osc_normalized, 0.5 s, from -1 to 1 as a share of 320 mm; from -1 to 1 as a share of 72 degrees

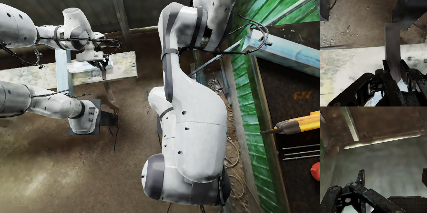R 347 -352 407, 49 0 -87, 3 100 2, 88. L 262 150 92, -37 -4 -93, -10 99 0, 22. Camera -113 -212 948, 14 0 -99, -1 -100 0

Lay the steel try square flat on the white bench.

[0.000, 0.000, 0.000, 0.000, 0.000, 0.000, -1.00, -0.020, -0.064, -0.109, 0.000, 0.000, 0.000, 1.00]
